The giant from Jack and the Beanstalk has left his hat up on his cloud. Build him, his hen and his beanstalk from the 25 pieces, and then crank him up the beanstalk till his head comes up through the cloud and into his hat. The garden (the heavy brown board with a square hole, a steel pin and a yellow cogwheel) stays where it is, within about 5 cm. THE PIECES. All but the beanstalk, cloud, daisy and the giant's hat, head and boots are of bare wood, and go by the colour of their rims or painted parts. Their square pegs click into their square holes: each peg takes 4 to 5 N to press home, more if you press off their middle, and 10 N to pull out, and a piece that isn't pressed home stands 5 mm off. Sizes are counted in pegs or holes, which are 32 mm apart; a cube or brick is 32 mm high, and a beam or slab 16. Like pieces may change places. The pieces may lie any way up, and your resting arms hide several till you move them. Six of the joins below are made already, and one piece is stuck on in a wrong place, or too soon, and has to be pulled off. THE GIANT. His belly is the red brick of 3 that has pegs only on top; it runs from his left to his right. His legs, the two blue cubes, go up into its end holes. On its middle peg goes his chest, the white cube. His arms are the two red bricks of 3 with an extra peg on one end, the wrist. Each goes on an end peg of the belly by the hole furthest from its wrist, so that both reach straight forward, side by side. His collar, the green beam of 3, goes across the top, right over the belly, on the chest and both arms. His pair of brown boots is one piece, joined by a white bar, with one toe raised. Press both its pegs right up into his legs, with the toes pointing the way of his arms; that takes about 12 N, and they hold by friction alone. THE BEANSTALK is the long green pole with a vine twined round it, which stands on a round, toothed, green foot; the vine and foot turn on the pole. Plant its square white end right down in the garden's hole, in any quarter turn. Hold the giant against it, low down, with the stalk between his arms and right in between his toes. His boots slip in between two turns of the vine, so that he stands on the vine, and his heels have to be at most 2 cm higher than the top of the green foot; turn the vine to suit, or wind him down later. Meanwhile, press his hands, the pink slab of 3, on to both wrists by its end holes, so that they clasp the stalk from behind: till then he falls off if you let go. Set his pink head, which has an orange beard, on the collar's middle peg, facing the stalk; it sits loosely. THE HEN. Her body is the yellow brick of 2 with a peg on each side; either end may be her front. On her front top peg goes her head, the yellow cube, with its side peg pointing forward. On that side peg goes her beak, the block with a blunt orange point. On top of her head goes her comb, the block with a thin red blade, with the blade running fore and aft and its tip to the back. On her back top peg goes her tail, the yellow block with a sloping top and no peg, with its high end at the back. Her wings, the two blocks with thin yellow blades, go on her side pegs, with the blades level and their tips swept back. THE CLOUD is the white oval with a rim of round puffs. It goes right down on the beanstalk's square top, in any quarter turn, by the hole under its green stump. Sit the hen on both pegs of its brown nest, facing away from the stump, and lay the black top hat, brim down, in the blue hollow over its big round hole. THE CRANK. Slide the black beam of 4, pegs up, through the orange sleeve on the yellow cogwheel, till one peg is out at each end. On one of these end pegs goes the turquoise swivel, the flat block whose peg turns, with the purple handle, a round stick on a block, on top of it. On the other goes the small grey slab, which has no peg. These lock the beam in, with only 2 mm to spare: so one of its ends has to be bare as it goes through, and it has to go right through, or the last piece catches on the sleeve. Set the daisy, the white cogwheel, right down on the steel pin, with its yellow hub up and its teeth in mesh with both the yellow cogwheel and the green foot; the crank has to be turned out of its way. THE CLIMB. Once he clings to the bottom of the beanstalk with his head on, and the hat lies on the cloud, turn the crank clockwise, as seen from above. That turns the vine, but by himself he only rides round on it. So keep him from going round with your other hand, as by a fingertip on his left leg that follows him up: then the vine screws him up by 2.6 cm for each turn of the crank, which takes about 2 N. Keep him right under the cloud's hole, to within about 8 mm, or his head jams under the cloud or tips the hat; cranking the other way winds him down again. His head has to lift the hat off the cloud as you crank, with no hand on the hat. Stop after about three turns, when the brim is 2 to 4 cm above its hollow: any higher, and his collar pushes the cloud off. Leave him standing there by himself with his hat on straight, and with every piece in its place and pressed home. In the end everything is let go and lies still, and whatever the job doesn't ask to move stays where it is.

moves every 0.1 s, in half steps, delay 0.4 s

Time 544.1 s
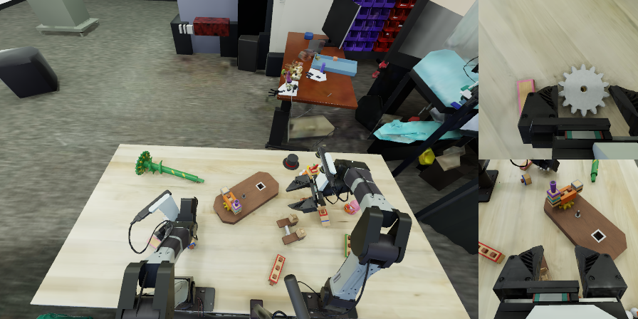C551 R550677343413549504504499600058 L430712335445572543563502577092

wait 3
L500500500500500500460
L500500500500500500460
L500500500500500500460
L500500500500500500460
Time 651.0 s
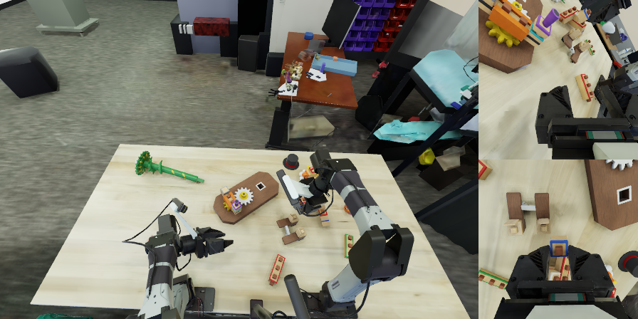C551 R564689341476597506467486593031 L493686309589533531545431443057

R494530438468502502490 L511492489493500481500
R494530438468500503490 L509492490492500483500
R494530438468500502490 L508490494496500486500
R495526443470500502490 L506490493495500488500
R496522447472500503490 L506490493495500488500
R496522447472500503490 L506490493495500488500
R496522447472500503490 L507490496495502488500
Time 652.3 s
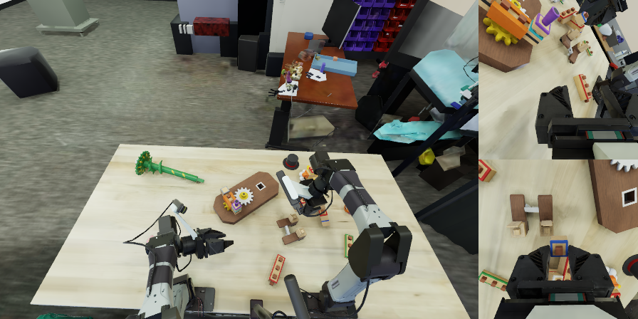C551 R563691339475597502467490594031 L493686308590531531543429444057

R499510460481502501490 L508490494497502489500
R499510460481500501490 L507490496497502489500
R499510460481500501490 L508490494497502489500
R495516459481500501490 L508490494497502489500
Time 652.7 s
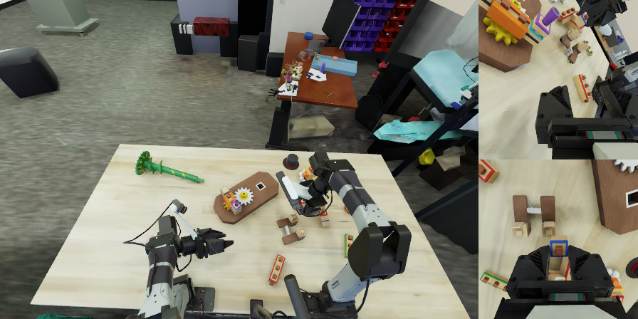C551 R563691339475597500467491594031 L493686308590531531543429444057

R493520459481502501490 L508490494497502489500
R491522458481502501490 L507490496497502489500
R490522462484502500490 L507490496497502489500
R489520466485504500490 L505492495499502489500
R488516468487502501490 L505492495498502491500
R490510470487502501490 L505492495498500491500
R494504471487502501490 L505492495496500491500
R494504471487502501490 L505492495496500491500
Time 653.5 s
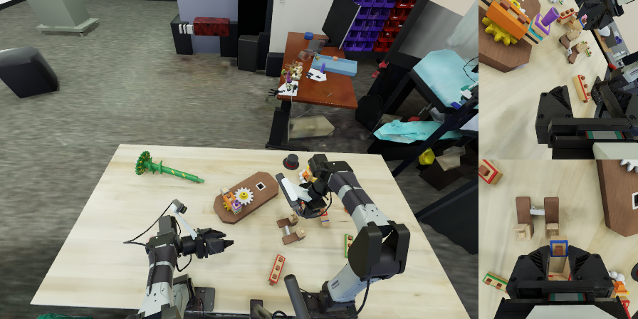C551 R563694337475597498467494594031 L494686308591530530542429444057

R494504469487502501490 L505494495496500493500
R494504469487502501490 L505494495496500493500
R494504469487502501490 L505494495496500493500
R494504469487502501490 L505494495496500493500
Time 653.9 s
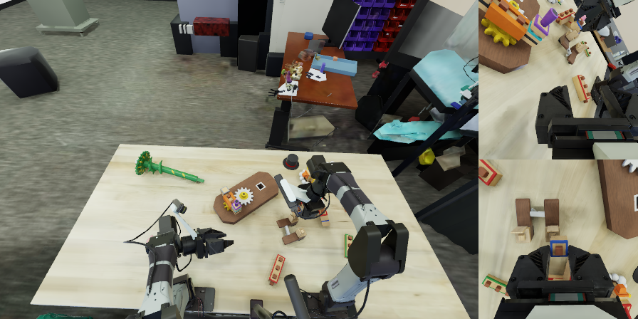C551 R563695337475597498467494594031 L494686308591529530542429443057

R495504467487502501490 L504494495496500493500
R496502470487502501490 L504494493496500493500
R495500472488502499490 L505494495496500493500
R497500472490502499490 L505494495498500493500
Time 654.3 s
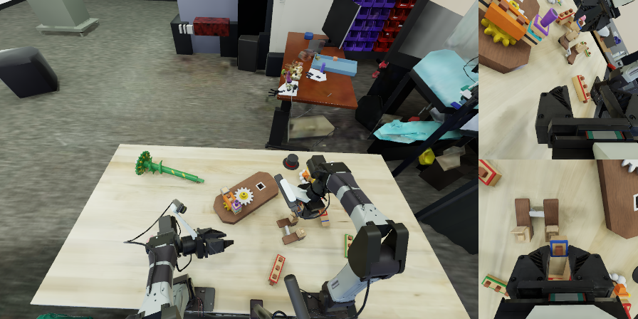C551 R563695337475597498468494594031 L494685308591529530542429444057

R497500472490500499490 L505494495498500493500
R499500473490500499490 L504496495496502493500
R499500473490500499490 L505496495496502493500
R499500473490500499490 L505496495496502493500
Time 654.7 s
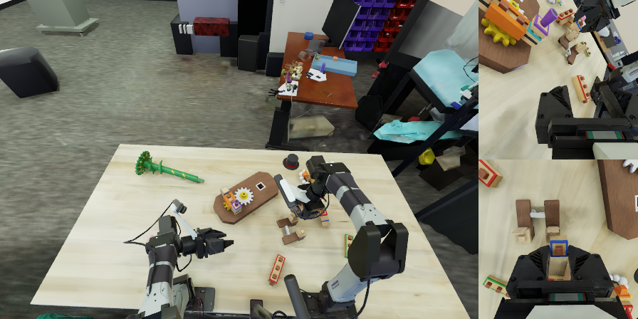C551 R562695336475597497468495595031 L494685308591529530542429444057

R499500473490500499490 L504494495498500493500
R499500475490500499490 L504492495498500493500
R499500481492502500490 L505492495498500493500
R499498489 L505492495498500493500
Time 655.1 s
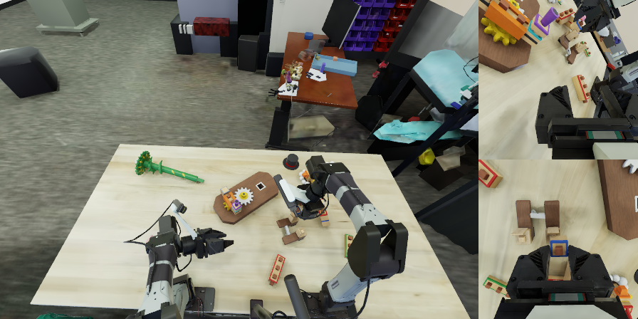C551 R562695336475597497468495595031 L494686308591529530541428444057

R500498494 L504492495498500493500
R499498496 L504494495498500493500
L505496495498500493500
L505494497498500493500
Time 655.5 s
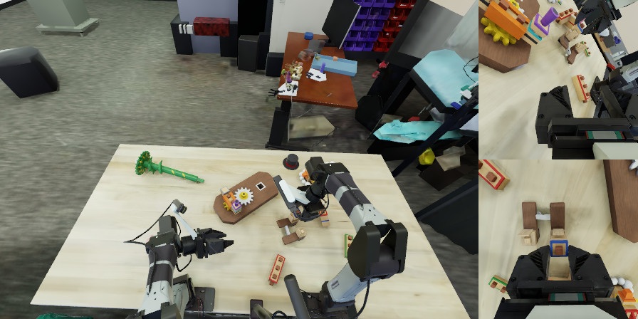C551 R562695334476597494468498595031 L494686308591529530542428444057

L503496497496500493500
L504496495496500493500
L505496495496500493500
L505496497498500493500
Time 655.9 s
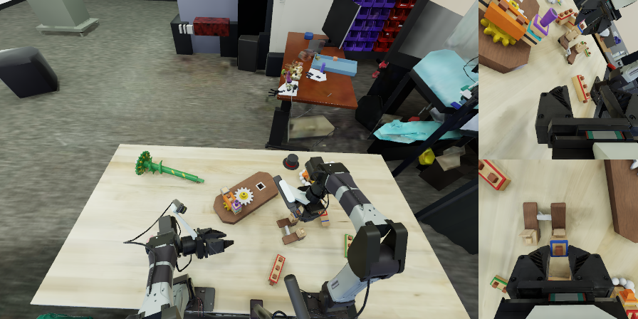C551 R562695333476597493468499595031 L494685308591529530542429444057

L503496497498500493500
R499500502 L505496495496502493500
R498502501 L505496495496502493500
R498504501500498500490 L505496495496500493500
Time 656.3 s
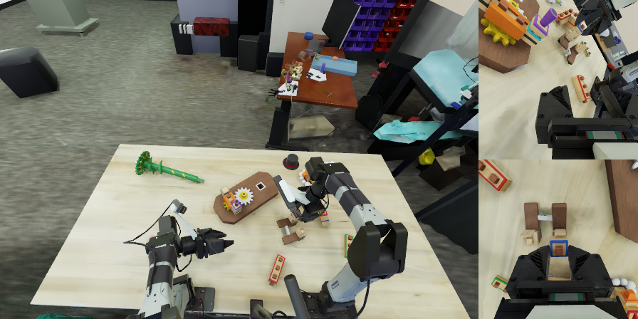C551 R562695333476597492469500595031 L494685308591529530542429444057

R496506501 L504494495498500493500
R498506501 L504494495498500493500
R498506501 L505496495498502493500
R499506502 L505496495498502493500
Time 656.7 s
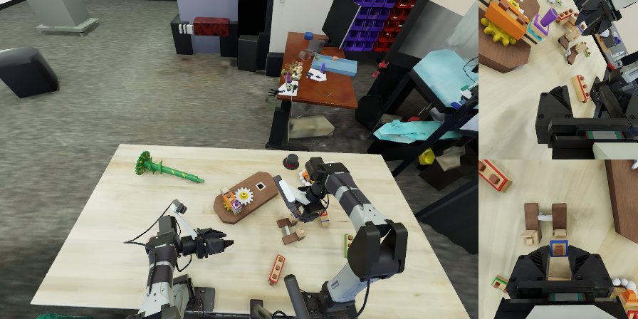C551 R562695333476597492469500595031 L494685308591529530542428444057

R499506502 L503496497498500493500
R499506502 L503496497498500493500
R499506502 L505496495498500493500
R499506502 L505496495498500493500
R499506502 L505496495498500493500
R499504502 L505496495496502493500
L504498495496502493500
L504498495496502493500
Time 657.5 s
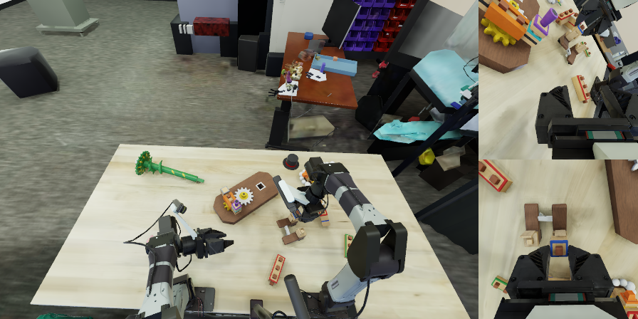C551 R561695333476597492468500595031 L494685308591529530542429444057

L505496495498500493500
L505492495498500493500
L504494495498500493500
L504496495496500493500
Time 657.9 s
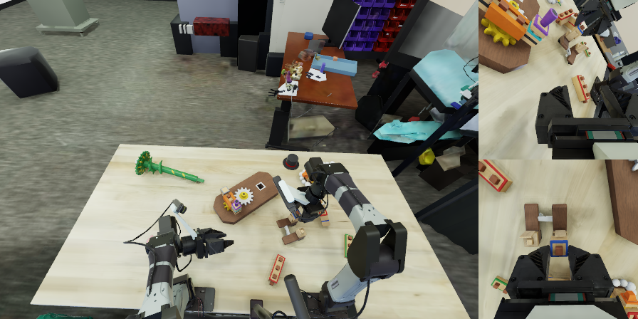C551 R561696333476597492468500595031 L494685308591529530542429444057

L505496495496500493500
L505496497496500493500
L503496497496500493500
L504496495496500493500
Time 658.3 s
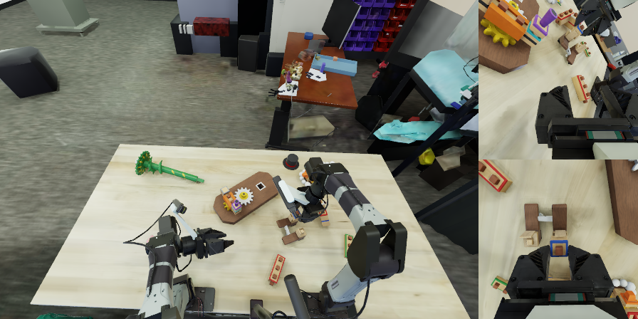C551 R561696333476597492468500595031 L494685308591529530542429443057

L505496495496500493500
L505496497496500493500
L503496497496500493500
L504496495496500493500
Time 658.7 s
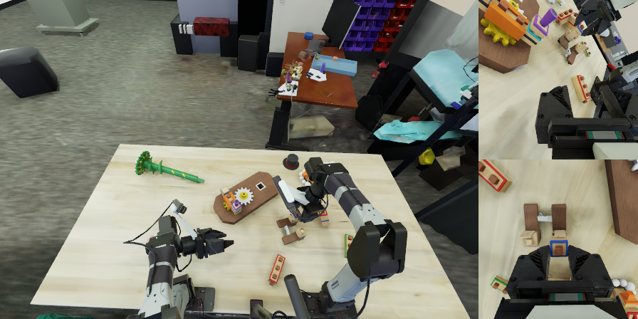C551 R561696333476597492468500595031 L494685308591529530542429444057

L505496495496502493500
L505496497498500493500
L503496497498500493500
L504496495498500493500
L505496495498502493500
R500502500 L505496495498500493500
L505496497498500493500
R500504500498500499490 L504496495498500493500
R500506500 L504496495496502493500
R500506500496500499490 L505496495496502493500
R500506500 L505496495496500493500
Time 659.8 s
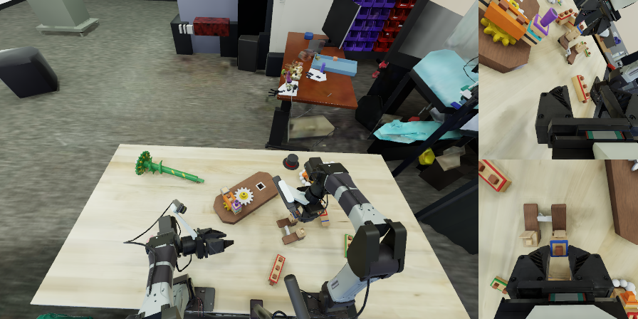C551 R561696333476597492468500595031 L494685308591529530542428444057

R500504500 L503494497498500493500
R500504500498500499490 L504494495498500493500
L505494495498500493500
R500504500 L505494497498500493500
